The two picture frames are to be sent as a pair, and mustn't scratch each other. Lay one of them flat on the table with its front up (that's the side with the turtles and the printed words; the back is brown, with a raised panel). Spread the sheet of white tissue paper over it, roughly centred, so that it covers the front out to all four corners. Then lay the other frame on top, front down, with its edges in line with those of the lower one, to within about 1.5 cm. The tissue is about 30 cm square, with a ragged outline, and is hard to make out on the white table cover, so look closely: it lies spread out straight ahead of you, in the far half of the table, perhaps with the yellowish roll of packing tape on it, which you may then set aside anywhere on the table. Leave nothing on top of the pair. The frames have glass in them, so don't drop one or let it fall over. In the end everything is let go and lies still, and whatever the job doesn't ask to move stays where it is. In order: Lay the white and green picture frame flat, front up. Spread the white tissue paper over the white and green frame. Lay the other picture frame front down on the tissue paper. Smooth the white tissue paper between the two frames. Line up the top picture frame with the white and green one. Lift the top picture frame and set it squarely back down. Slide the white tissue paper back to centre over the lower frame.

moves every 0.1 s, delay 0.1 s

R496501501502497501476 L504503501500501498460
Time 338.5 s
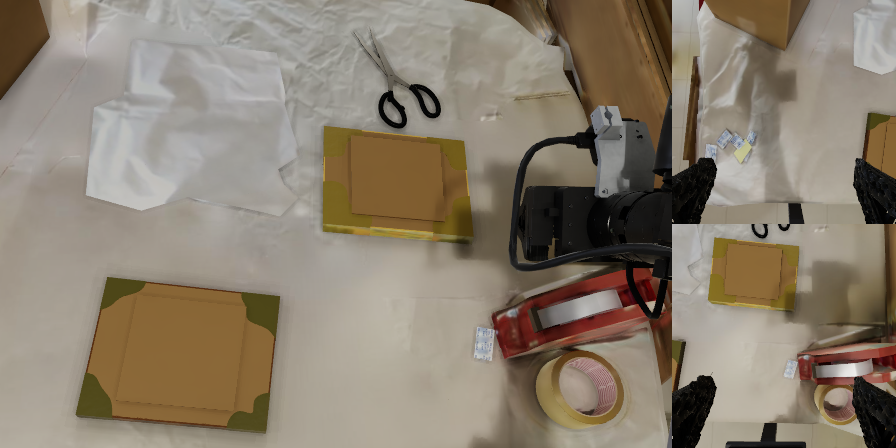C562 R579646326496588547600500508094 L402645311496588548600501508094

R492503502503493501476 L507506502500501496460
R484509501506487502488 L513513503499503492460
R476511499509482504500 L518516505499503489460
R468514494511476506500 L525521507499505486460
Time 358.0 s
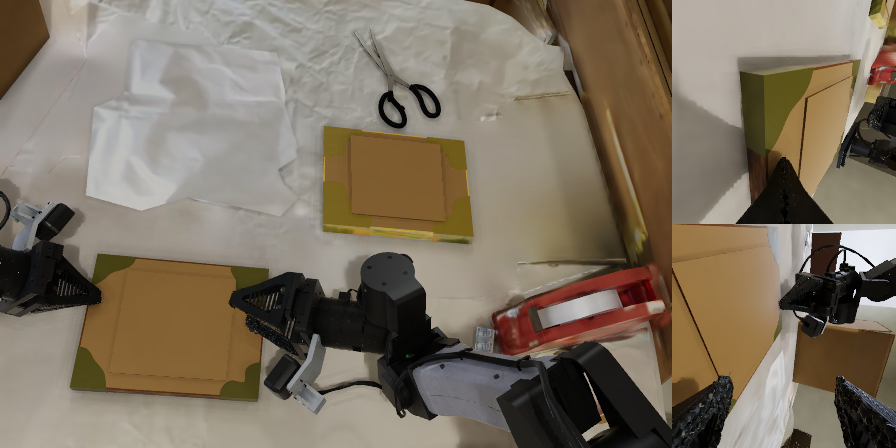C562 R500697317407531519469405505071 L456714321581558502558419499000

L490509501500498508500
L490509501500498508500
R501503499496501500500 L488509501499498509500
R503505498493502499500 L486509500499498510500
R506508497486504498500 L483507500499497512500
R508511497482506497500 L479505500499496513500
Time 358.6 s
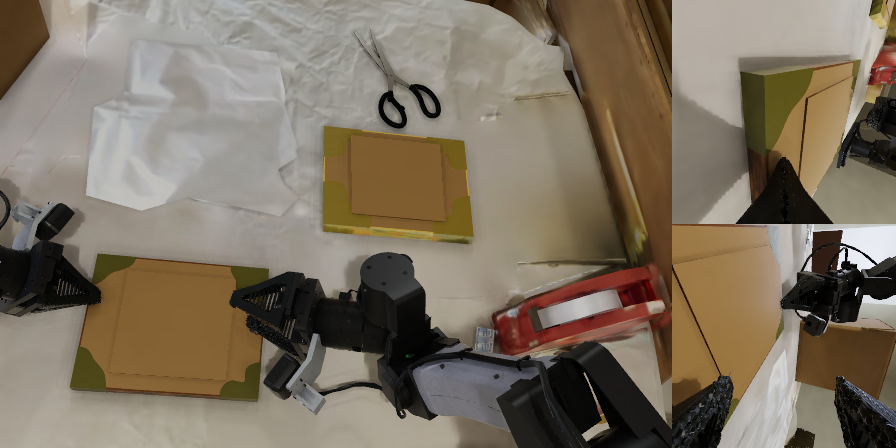C562 R501698316407532519469405508071 L456714322581558503558419500000

R511512496477508497500 L476504500499495513500
R512513495474509496500 L475503500499494512500
R513513495473509496500 L478506500500495510500
R513513495472509496500 L488502499500497503500
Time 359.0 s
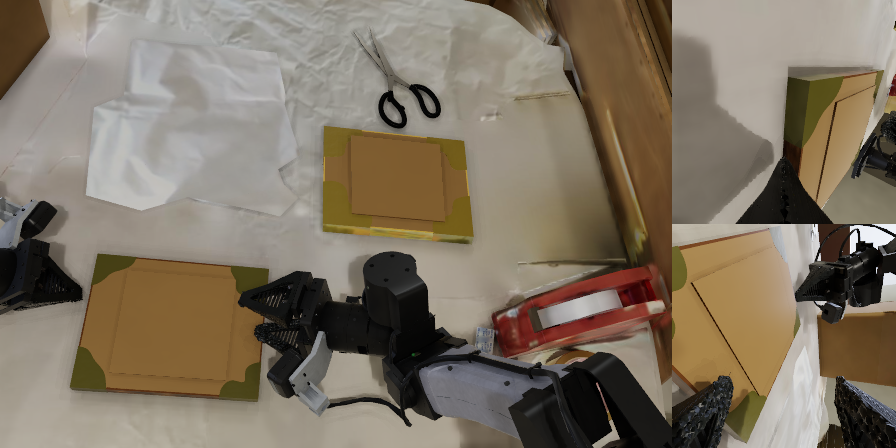C562 R504701316410538519468410529071 L448716323573568507568427503000

R512513495472509496500 L500499496
R512513493472509496500 L505500495501500496500
R512513492472509497500 L506502494500501496500
R512512492472509497500 L506503494500501496500
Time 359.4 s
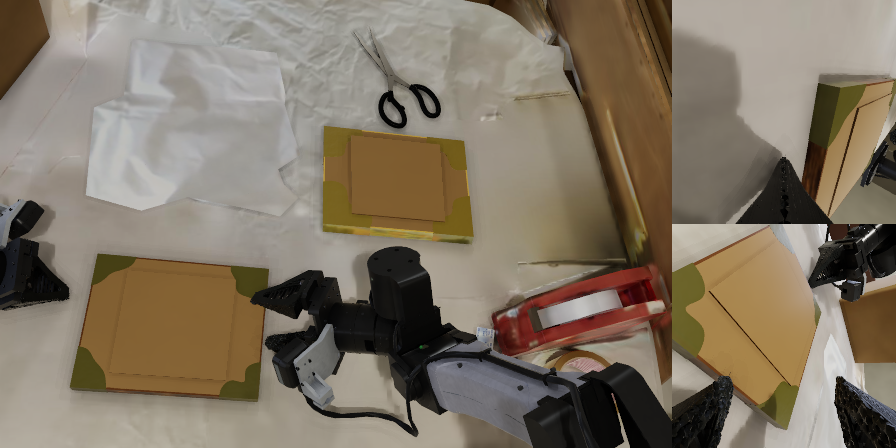C562 R508704315413546517469421553071 L445718323570571509571429505000

R512512492472509497500 L506503494499501497500
R512510491472508497500 L506502494499501497500
R511509491472508498500 L506502494499501497500
R511509489472508498500 L506502494500501497500
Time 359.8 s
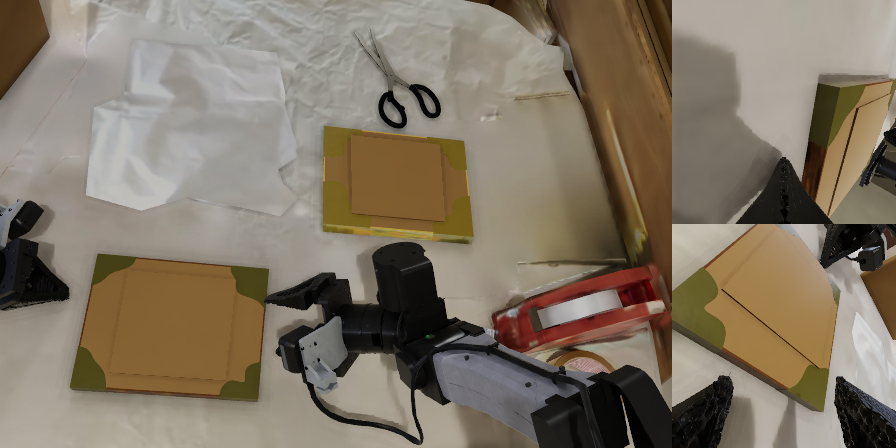C562 R512708315417553515473438573071 L445718323570571509571429505000

R510509488471508499500 L506503494500501497500
R509509487470507499500 L506502494499501497500
R506510489470507500500 L506502494
R503512489470507500500 L505502494
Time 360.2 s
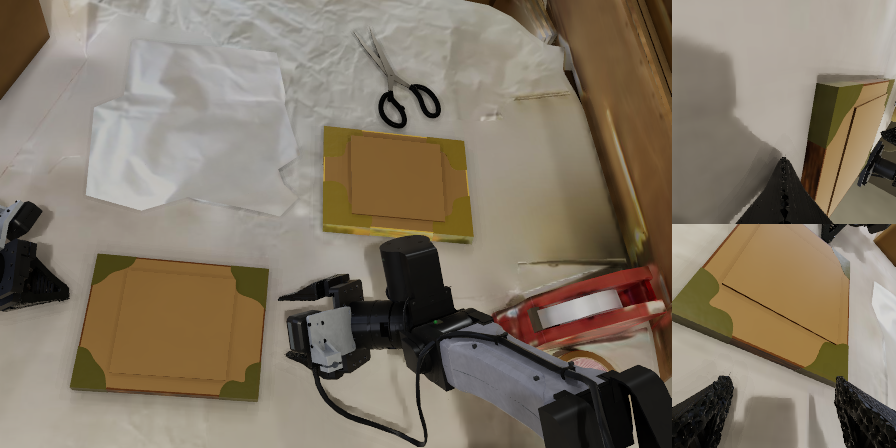C562 R516709315420559512481456588071 L445718323572569510569428505000

R499517487469507500500 L505502494
R496516487471507500500 L504502495
R494513488476505501500 L504502495
R492511488479503502500 L504502495
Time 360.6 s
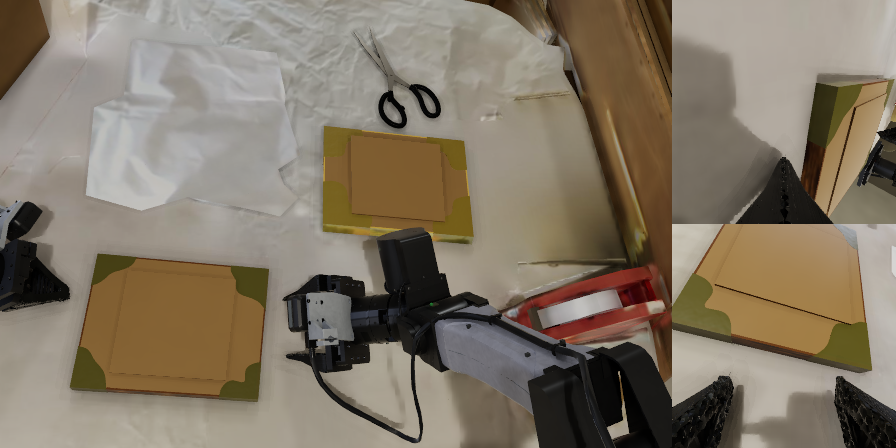C562 R517712315422562506489477597071 L445718323572569510569428505000

R492511489481502502500 L504502495
R491511489482501502500 L503502495
R491509488485500502500 L503502496
R491507487488498502500 L502502496
